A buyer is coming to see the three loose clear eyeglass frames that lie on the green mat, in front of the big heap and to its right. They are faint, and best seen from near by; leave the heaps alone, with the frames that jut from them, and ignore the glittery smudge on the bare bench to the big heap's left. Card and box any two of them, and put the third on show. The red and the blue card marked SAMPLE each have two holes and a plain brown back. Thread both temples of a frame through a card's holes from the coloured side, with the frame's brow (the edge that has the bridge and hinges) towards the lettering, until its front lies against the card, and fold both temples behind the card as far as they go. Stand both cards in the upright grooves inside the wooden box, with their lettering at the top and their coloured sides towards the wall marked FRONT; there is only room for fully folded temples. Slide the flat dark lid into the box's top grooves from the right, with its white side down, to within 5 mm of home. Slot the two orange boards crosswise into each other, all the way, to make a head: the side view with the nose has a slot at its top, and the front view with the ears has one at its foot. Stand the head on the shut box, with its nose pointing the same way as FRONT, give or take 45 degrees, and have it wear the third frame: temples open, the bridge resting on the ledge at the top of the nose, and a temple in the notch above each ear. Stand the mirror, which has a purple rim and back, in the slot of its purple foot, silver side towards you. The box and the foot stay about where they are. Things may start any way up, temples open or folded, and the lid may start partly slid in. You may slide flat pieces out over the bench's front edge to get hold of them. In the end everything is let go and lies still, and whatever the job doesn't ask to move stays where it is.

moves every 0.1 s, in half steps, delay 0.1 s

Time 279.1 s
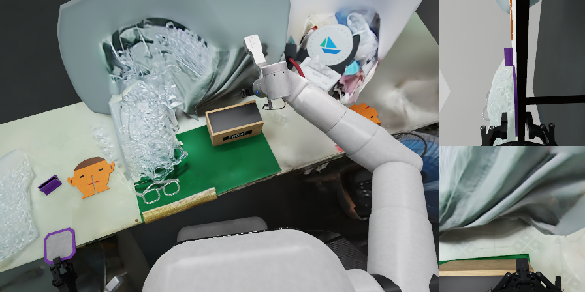C568 R526678372486587548596500529000e596627290 L374710237451500587500600500027e439643152

L497498506500500498474
L497498504500500498474
L500498502500500500484
hold
hold
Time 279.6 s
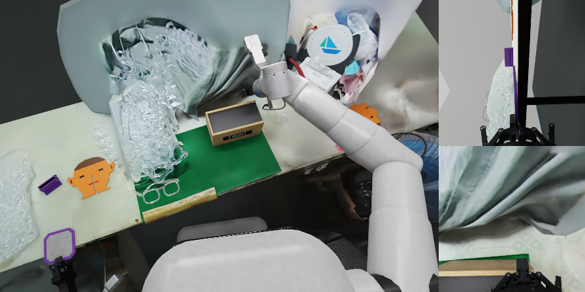C568 R526678372486587548596500529000e596627290 L373709237451500587500600500004e439643152

hold
L503488496
L503478494
L504472490
L504478490
L503478492
L503476494
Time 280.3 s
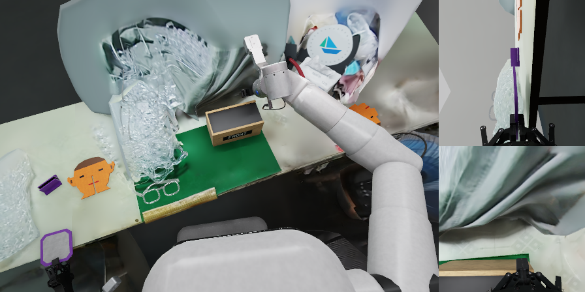C568 R526678372486587548596500529000e596627290 L374704236452500588500600500004e440638149

L503472494
L501470494
L501470494
L501470494
L503470494
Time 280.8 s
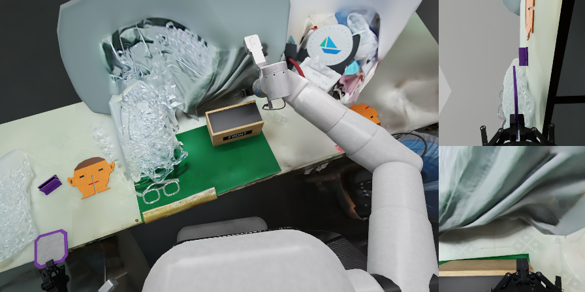C568 R526678372486587548596500529000e596627290 L374696235452500588500600500004e441633146

L501480494
L501494496
Le512504500
Le512504500
hold
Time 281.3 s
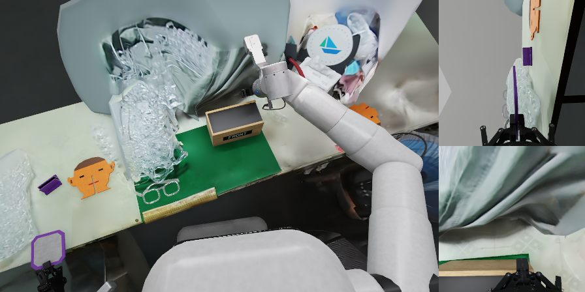C568 R526678372486587548596500529000e596627290 L375694235452500587500600500004e441631145

hold
hold
L498496512495510507497
L494494521489520516497
L491492519491518517497
L489494518491516517497
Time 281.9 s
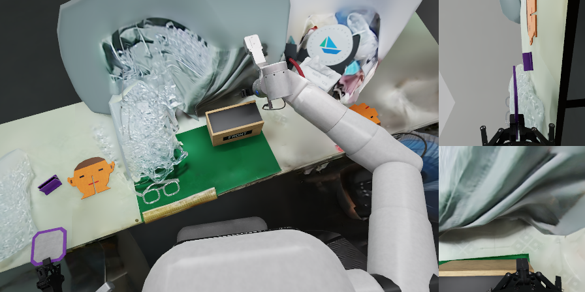C568 R526678372486587548596500529000e596627290 L374693238460501592492600496004e438631146

L490494523489520518497
L491492519491518515497
L491494519491518515497
L490494521489522518497
L491492519491516517497
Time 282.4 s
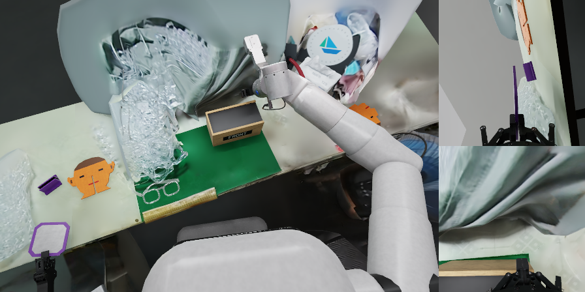C568 R526678372486587548596500529000e596627290 L372692243476504597476597490004e429629148

L491494519491516517497e476498510
L492496523489522518497e469496513
L486492520493516515497
L488490520493516517497
L492494523489522518497
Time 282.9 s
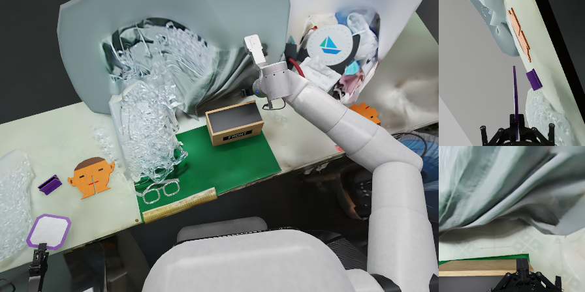C568 R526678372486587548596500529000e596627290 L371691248490509599461591488004e421627151

L491492519491518515497
L491494519491516517497
L490496521488520520497
L489492518491518515497
L491492519491518515497e477496514
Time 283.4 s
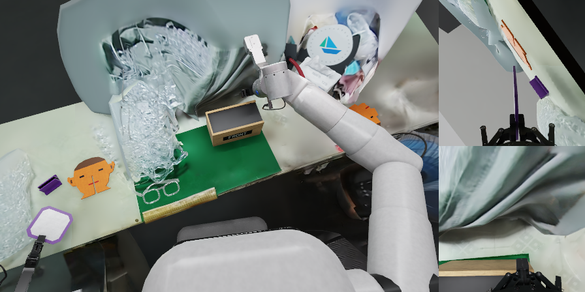C568 R526678372486587548596500529000e596627290 L369689254505517599446583488004e413624155

L492496521488520520497e477496518
L486490522493514517497
L488492522491516515497
L488496520489522518497
L491492519491518517497
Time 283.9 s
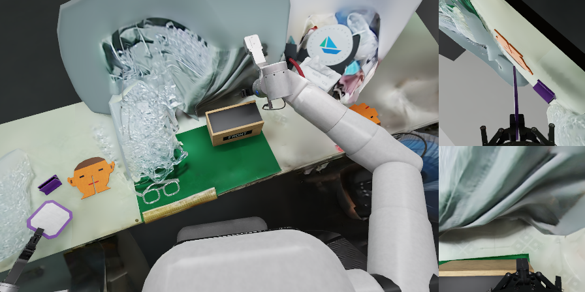C568 R526678372486587548596500529000e596627290 L367688259518527595433573492004e406622159

L489494518491516517497e481496517
L490496521489520518497e478498521
L488488522493516515497
L490490525493516517497
L490494523489520518497
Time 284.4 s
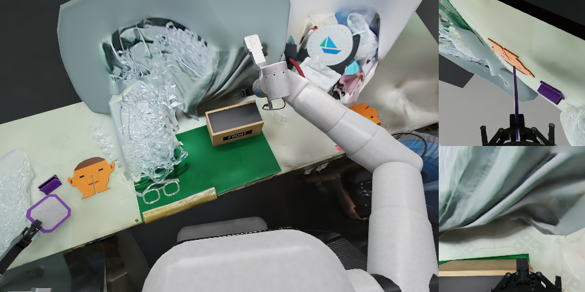C568 R526678372486587548596500529000e596627290 L365687263527538589422562498004e400619165

L490492521491518515497
L491494519491518517497e482498523
L489496518488520520497e481498527
L488486524493516515497
L490488525493516515497
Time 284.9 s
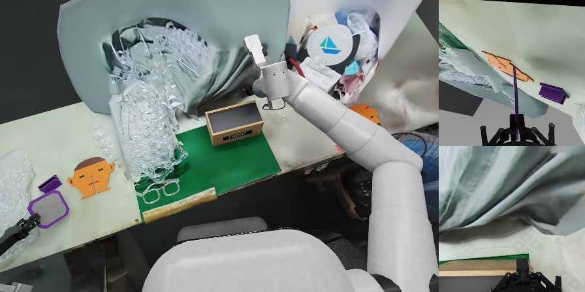C568 R526678372486587548596500529000e596627290 L363685269535549580414550507004e394616172

L488496522489520518497
L491494519491516515497
L490492521491518515497e485496528
L488494520489520518497e482496533
L489488527495516515497
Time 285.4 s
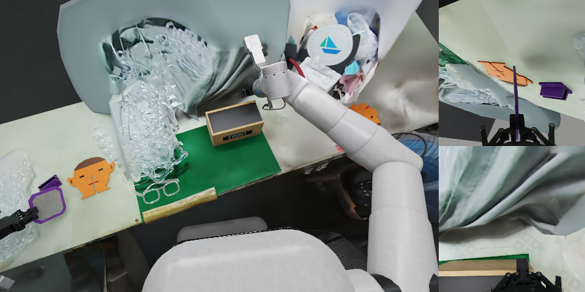C568 R526678372486587548596500529000e596627290 L361684273539562568409538518004e389613179

L490490525493518517497
L488494522488520520497
L492490523491516515497
L490492521491516515497
L486496520489520518497
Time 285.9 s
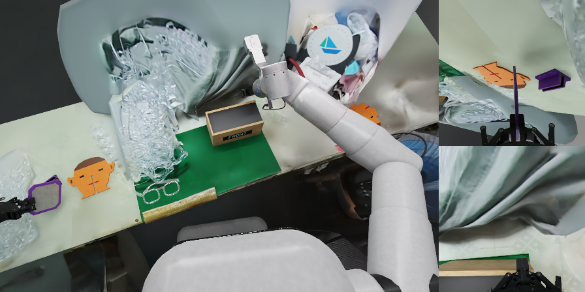C568 R526678372486587548596500529000e596627290 L359683278540572556408527529004e385610188

L492492521493516515497
L490492521493516515497
L488494520489522518497
L492492525491518517497
L492492523493516515497
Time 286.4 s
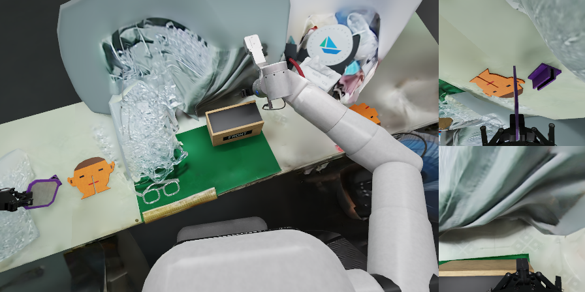C568 R526678372486587548596500529000e596627290 L357681284537582544411517543004e383607197

L489494518491518517497
L490492523491516515497
L492492521493514515497
L491494519493516515497
L495492519494516513497
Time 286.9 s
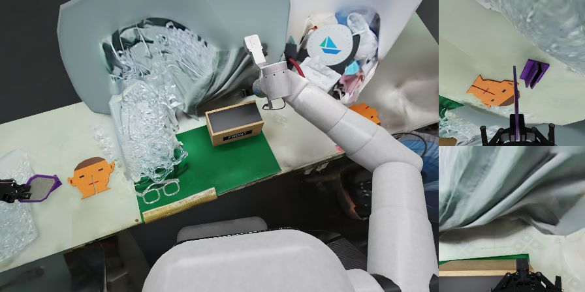C568 R526678372486587548596500529000e596627290 L355680287531589532417509555004e381604205

L493494517494512511497
L493494515494510509497
L494494513494510509497
L494496513496510510497
L494496511496508510497e501476520
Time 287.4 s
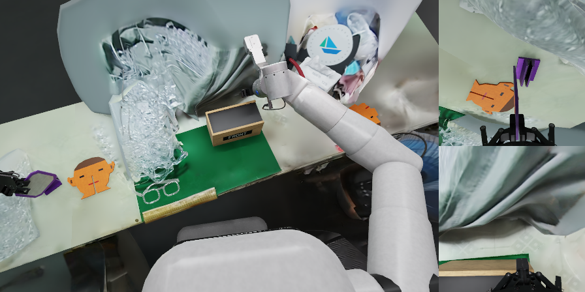C568 R526678372486587548596500529000e596627290 L354679291526593525422505563004e381601212

L494496509497508508497e502472523
L490492510496508510497
L490492508499504506497
L495496507497504506497
L493498507497506508497
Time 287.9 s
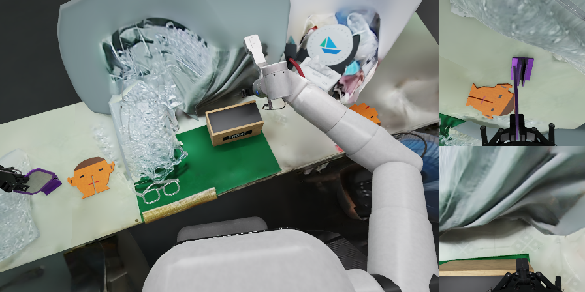C568 R526678372486587548596500529000e596627290 L353678293522595521426503567004e382597216

L494498509497508508497
L492498509497506508497e505470527
L492498509495506507497e507466530
L489494506494508511497
L492494509496508510497
